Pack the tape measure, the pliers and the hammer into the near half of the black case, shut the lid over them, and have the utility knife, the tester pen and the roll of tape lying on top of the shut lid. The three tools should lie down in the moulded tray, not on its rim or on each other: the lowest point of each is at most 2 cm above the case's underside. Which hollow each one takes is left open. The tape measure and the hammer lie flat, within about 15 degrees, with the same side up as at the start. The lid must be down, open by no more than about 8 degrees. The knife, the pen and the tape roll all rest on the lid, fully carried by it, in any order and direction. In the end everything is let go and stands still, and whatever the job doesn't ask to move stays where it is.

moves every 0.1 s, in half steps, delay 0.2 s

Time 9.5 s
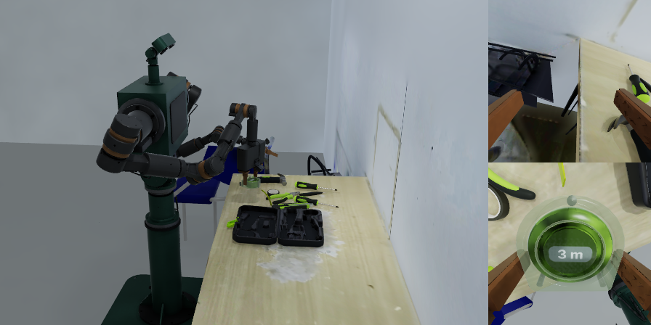C520 R508691707498600502446500416064e472658650 L539694801592538492503472404072e404702803

R489504376502478502490
R491502372500478500490
R493502372500478500490
R491504374500478500490
R493502370500478498490
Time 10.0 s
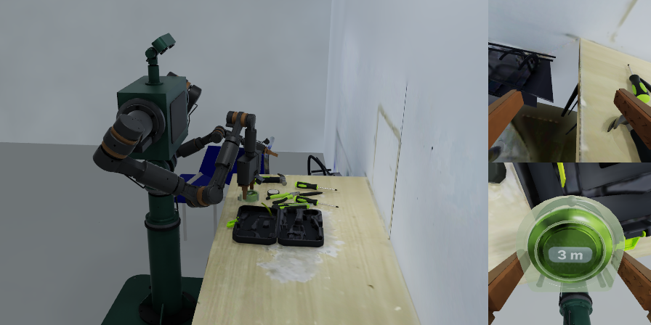C520 R505691672497600501468500405063e472673628 L539694801592538492503472404072e404702803

R493504378500476500490
R492506386500474500490
R494512420500486500490
R497516448
R500510476
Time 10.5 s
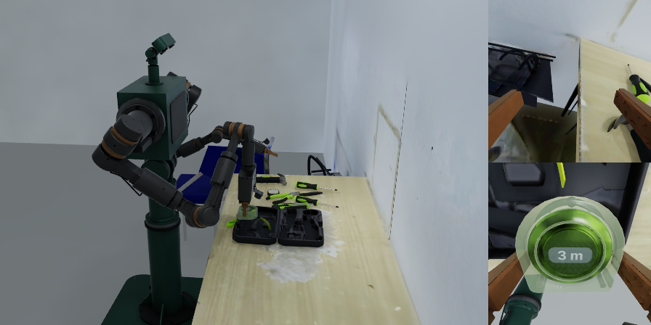C520 R503693641496600500487500401063e471679607 L539694801592538492503472404072e404702803

R499502494
hold
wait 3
R494520499500498504490
R488540497501496508490
R491548495
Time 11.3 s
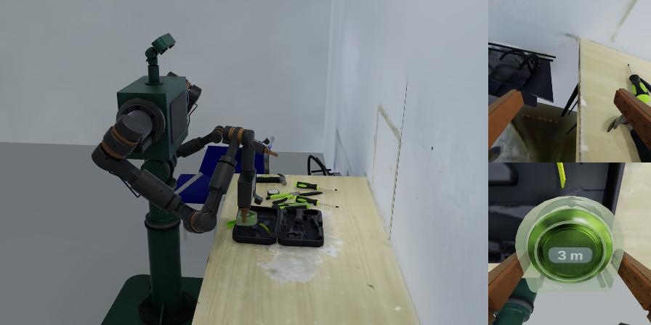C520 R502696639495600501489501401063e468681602 L539694801592538492503472404072e404702803

R496550496
R496540498
R498528498
R500514498500500502514
R500504498500500500505
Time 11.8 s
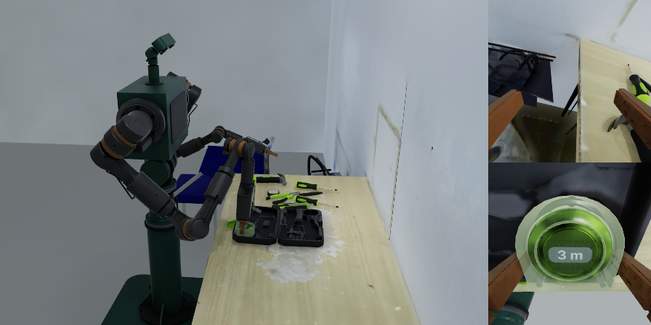C520 R501707639493600501490501401063e463685599 L539694801592538492503472404072e404702803

hold
hold
hold
hold
R504474500 L499498486499508508500
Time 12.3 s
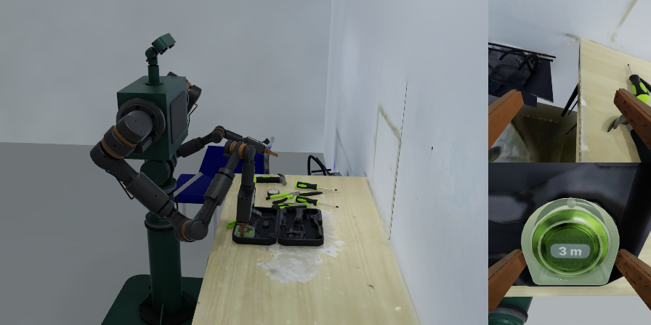C520 R501707638493600501489500401069e464684598 L539694801592538492503472404072e408703806

R506448499 L499496472498516516500
R543432489502500496492 L501490452497528526493
R578426480501500490492 L501488434494536537493
R609452469499502486484 L507480431494540537491
R629482462496502482486 L507482429494542537493
R632494456496502482483 L507482433496542535492
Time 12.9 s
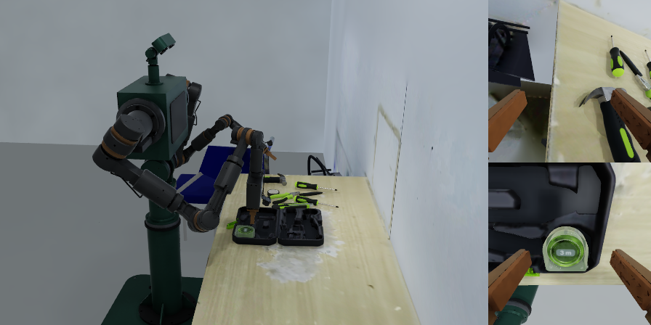C520 R513693635498600501490501400058e473676598 L538695787574560468489465407065e427704818

R630498456498502484487 L505484429494542537494
R626504459498504484481e524466498 L508486419501514532492
R621510461496504482485e519474508 L510488406513490527493
R580520476499502490494 L502492381520474522492
R543524485 L503490377528456515494
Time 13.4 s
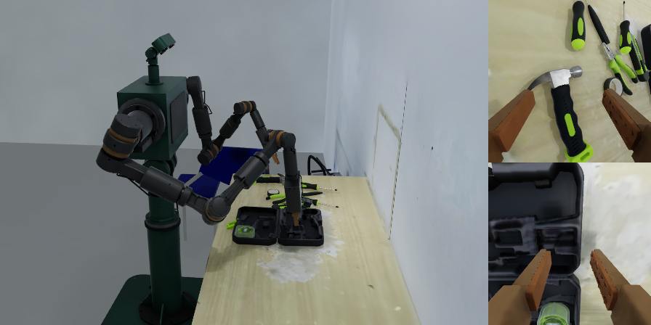C520 R552693623516599499488501401025e482664592 L538693764536581454482458411051e468694820

R521514494 L500494369529454511493
R504504498 L500496369529454509494
Re497508512 L499500373529452507492
Re498508516 L499502377530450503494
L499506398528456499494
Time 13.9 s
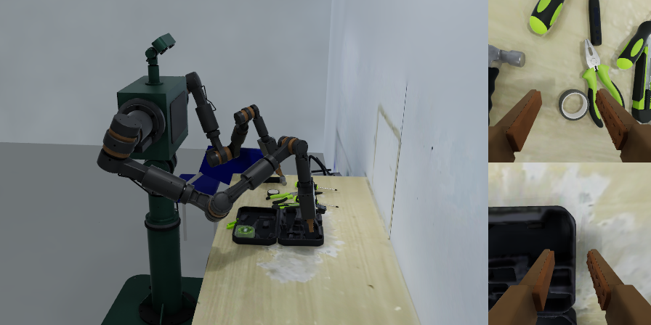C520 R558696621517598499488501401025e483662593 L539694732537593498531486406039e484684781

L499508416524462498495
L498514440512480499500e476464424
L498520462e474492462
L496516482
L498504496
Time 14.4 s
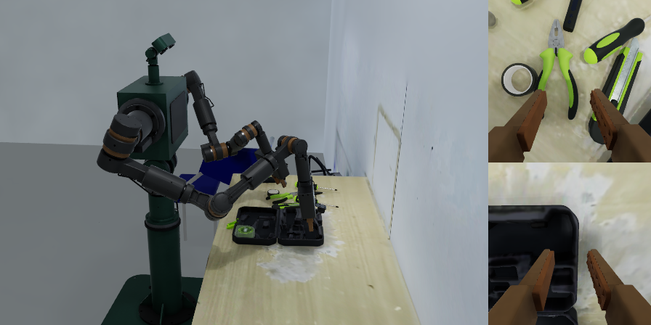C520 R558696622517598499488501401025e483662595 L539697711535591523555500416034e482672754

hold
hold
L500524496
L499548492500502500500
L498556496
L498556500
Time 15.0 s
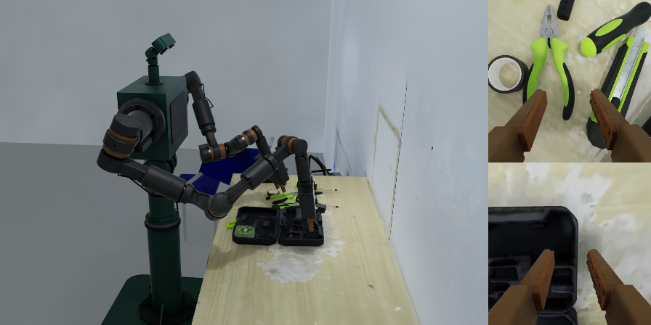C520 R558696622517598499488501401025e483662595 L538702710535591522554500416034e479673753

L498546500e472520497
L498534502e471516493
L496518498500500502467
L498504500500502502467
L500500500500502500477
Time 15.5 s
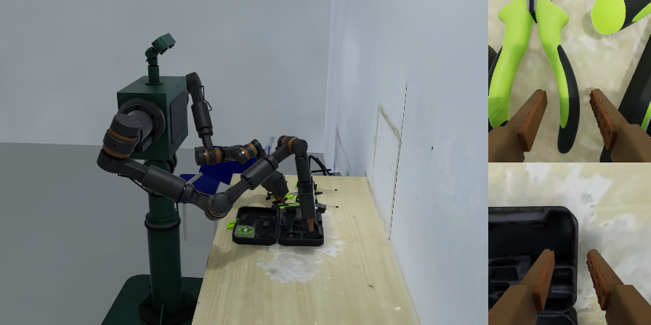C520 R558696622517598499488501401025e483662595 L539713710536591523554500416024e475678754

L500500500500500500485
L500500500500500500485
L500500500500500500485
L502482496
L505464491
L503434488
L497410486
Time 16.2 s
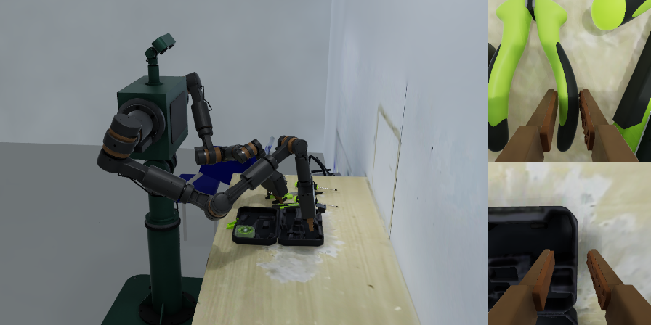C520 R558696622517598499488501401025e483662595 L539710710534591523554501416016e476676753

L489430467501522508490e500466466
L481460452502544516490e497472472
L477478452500560520490
L479488456500572522490
L479492452498574518490
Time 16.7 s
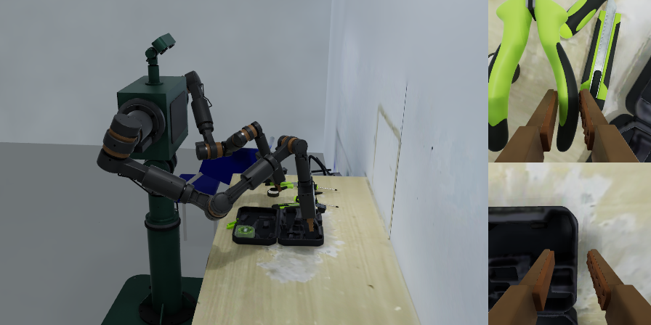C520 R558696622517598499488501401025e483662595 L534695701529595514525507403016e478668747

L477494448496574517490
L474496444495576513490
L474498440493576511490e504492496
L474500442491576507490e500496496
L472500441488576503490
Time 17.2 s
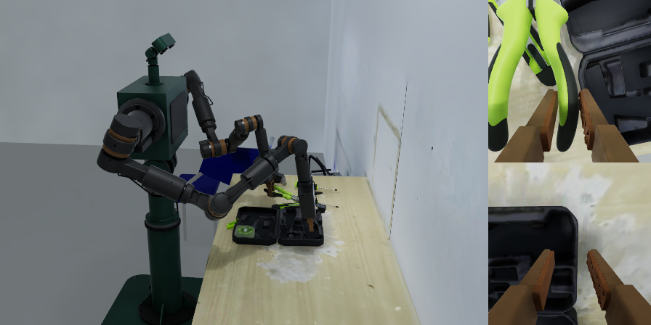C520 R558696622517598499488501401025e483662595 L528694687518598494458502409016e482666748

L472498445488576499490
L477498450486576497490
L479500456483574494490
L482500460481572490490
L482504462481566488490
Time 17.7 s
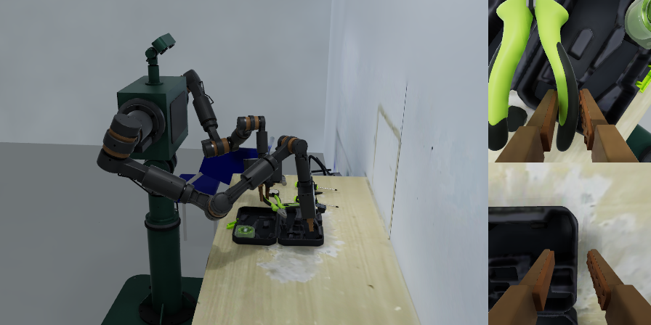C520 R558696622517598499488501401025e483662595 L519694670502595470405493471015e484665749

L484504463481560488490e501506506
L484510465491532493490e487502487
L482514466
L488508479
L498502496
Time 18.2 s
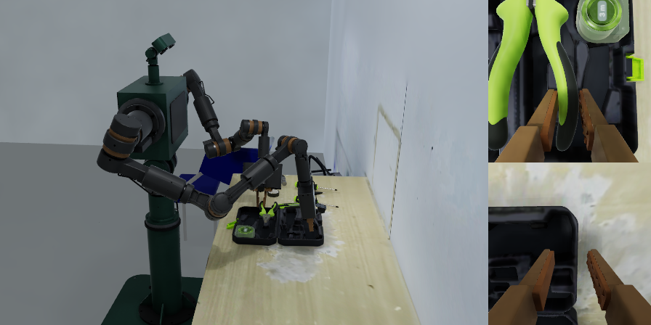C520 R558696622517598499488501401025e483662595 L516696661495591459401500511015e485666751

hold
hold
L497518494502490500490
L497536490506482499490
L495542494504490502490
L498542498
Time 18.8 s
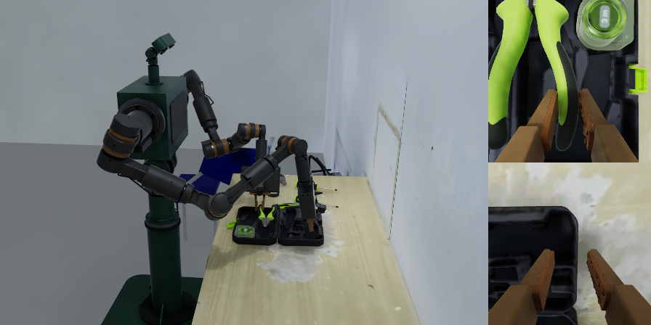C520 R558696622517598499488501401025e483662595 L515700659498592461400500504015e483667750

L498536500e475518495
L498528500e473516491
L496514498500500500514
L498502500500500500506
hold
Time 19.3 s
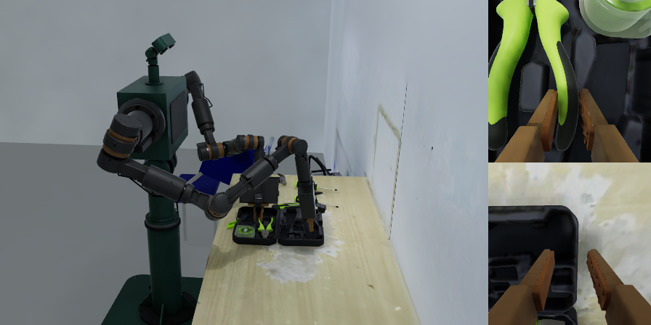C520 R558696622517598499488501401025e483662595 L514709658498592461400499503019e478670749

hold
hold
hold
L500478504
L503456506
L510442535502512498500
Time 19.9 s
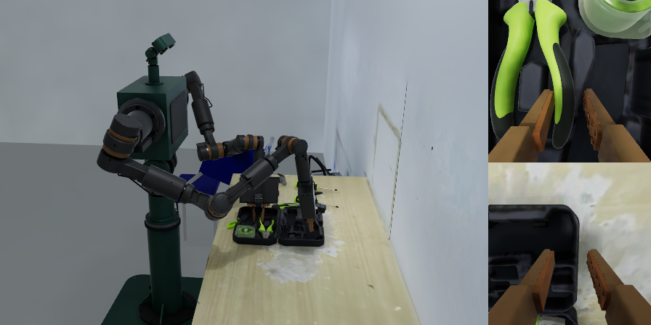C520 R558696622517598499488501401025e483662595 L514707659498592462400499504022e480669749

L515434567504524498500
L524454594506538497505
L528480616508550495505e544502554
L531494625508548497506e541508562
L529498624506546499500
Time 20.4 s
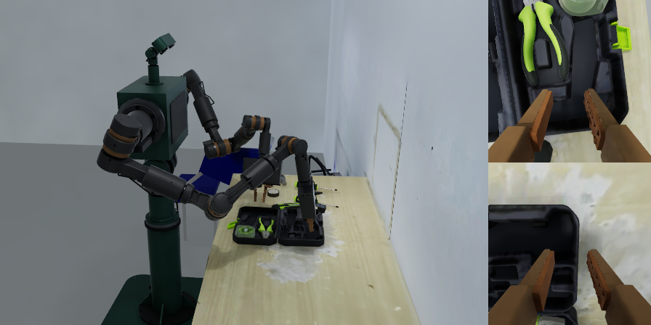C520 R558696622517598499488501401025e483662595 L517694678489594467406500534026e487667756

L531500625504546500505
L531500625504546500500
L529498624502546502505
L531500627502546502500
L529500626500546504505
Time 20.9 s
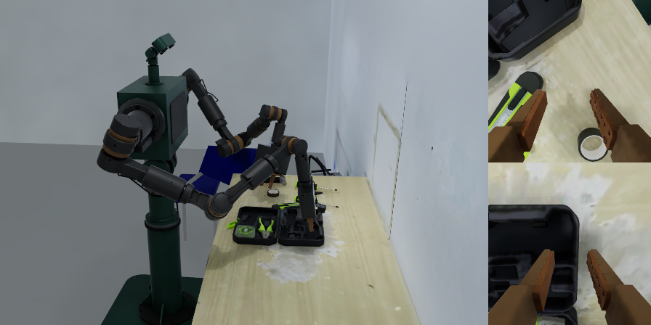C520 R558696622517598499488501401025e483662595 L523694709476595478428499570035e497668773

L529500626499546506500
L529500628497548506506
L529500628497548506505
L526506618497546508505
L524510610495546511500
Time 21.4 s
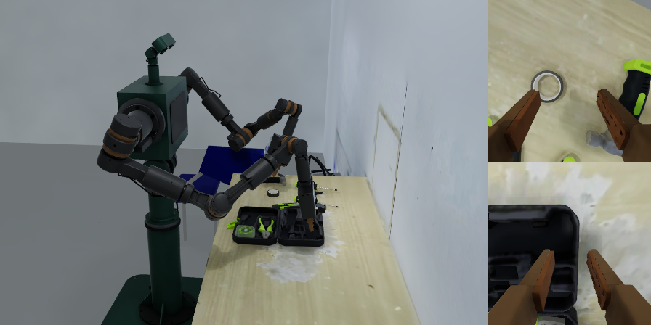C520 R558696622517598499488501401025e483662595 L530694743464593490469499595045e505665794

L516518573497526506500
L510524541
L504514520
L501504506
L500500500
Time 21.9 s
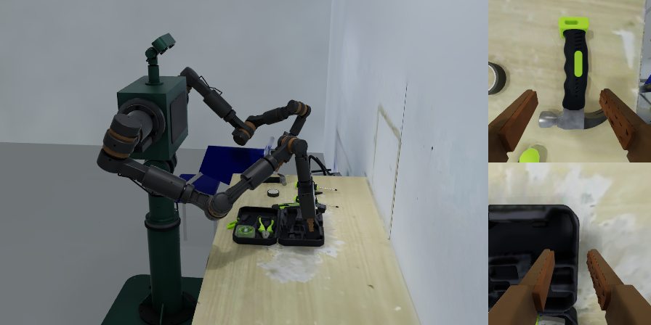C520 R558696622517598499488501401025e483662595 L535698763457590497494501600049e508661808

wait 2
L499522506
L497544512
L495554511
L496556504
L498542502
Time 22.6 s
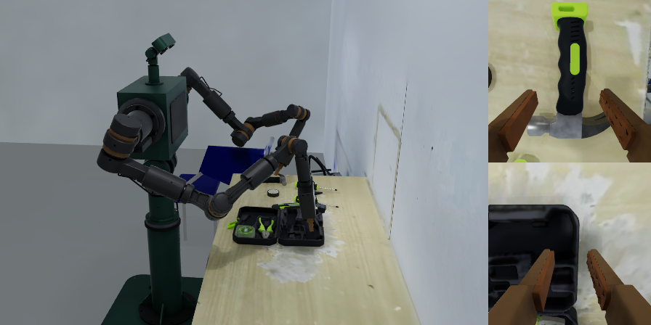C520 R558696622517598499488501401025e483662595 L535705765458591496494501600049e506664809

L498530500
L498514500500500500460
L498502500500500500460
L500500500500500500462
L500500500500500500467
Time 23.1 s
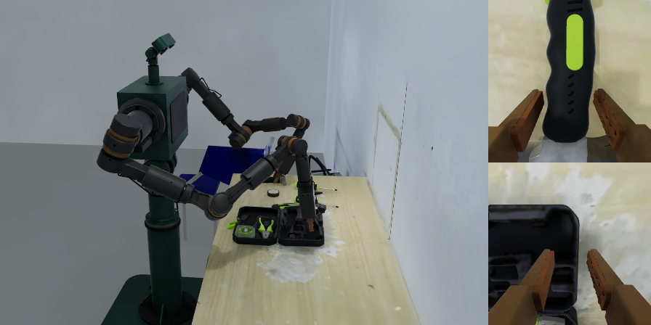C520 R558696622517598499488501401025e483662595 L535712765457590496494501600034e504667810

L500500500500500500467
L500500500500500500467
L500480500
L500458500
L502430496
L501406492
